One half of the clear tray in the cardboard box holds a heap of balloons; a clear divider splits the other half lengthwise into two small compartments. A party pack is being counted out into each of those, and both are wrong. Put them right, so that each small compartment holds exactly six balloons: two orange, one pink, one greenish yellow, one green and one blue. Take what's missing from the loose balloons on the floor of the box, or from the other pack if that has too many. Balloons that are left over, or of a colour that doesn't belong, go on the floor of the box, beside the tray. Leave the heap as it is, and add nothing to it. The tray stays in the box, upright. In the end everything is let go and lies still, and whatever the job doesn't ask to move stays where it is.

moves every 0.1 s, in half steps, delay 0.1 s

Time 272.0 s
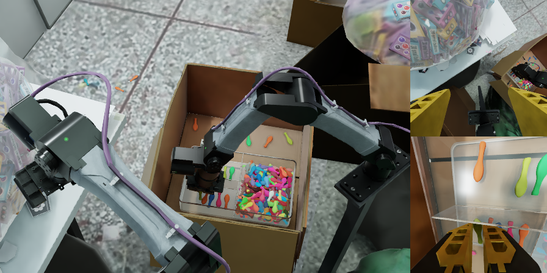C553 R502811436485597521597518487012 L440701377474589538578496563093

R505506485494502501490
R507502484494502501490
R507498484494502499490
R507498484494502499490
R509498484494502499490
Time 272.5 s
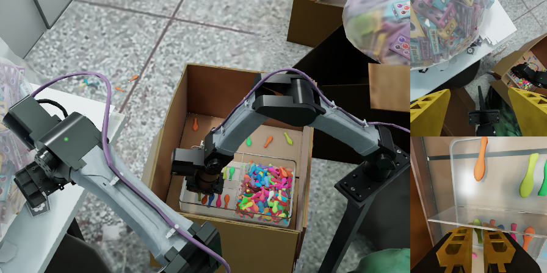C553 R501812436484596521597519487012 L440701377474589538578496563093

R507498484494502499490
R508496486
R504496491
R503494493
R499492494
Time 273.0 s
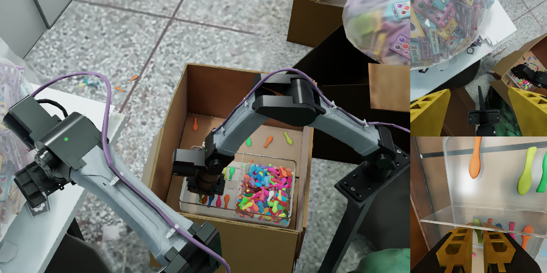C553 R502813435484597519597518485012 L440701377474589538578496563093

R497492496
R497490496
R498490498
R496490501
R496492501
R496492501
R496492501
R496492501
R498492500
R498492500
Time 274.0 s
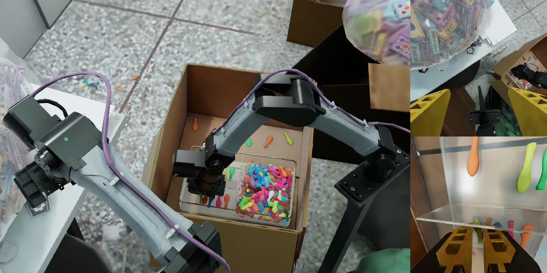C553 R503813435485597518597518485012 L440701377474589538578496563093

R498494500
hold
hold
hold
hold
